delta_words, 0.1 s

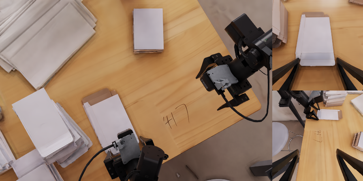R 196 1127 232, -57 73 -38, -53 4 85, 98. L -29 1248 94, -29 74 60, 91 1 42, 96. Camera 1264, 0 98 20, 100 0 0

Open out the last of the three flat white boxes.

R right 0 open 1 L down 1 tipaway 0 close 5
